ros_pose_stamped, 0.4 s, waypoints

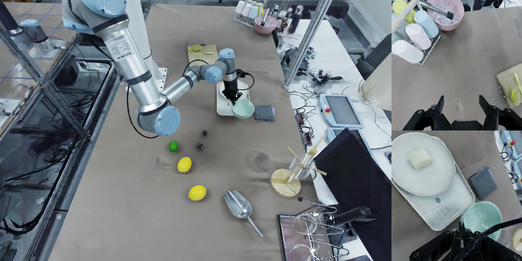R 595 -290 106, 25 -17 -95, 78 -54 31, 4. L 522 754 227, 8 -13 -99, -22 -97 11, 88. Camera 420 -1130 1005, -4 57 -82, 100 6 0
right_pose: {position: {x: 0.5952, y: -0.2898, z: 0.1065}, orientation: {x: 0.874, y: 0.460, z: 0.074, w: 0.136}}
right_gripper: {position: 0.0036}
left_pose: {position: {x: 0.5224, y: 0.7541, z: 0.2273}, orientation: {x: 0.991, y: -0.109, z: 0.047, w: 0.060}}
left_gripper: {position: 0.0878}

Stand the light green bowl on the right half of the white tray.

right_pose: {position: {x: 0.5584, y: -0.2244, z: 0.1044}, orientation: {x: 0.859, y: 0.488, z: 0.078, w: 0.134}}
right_gripper: {position: 0.0000}
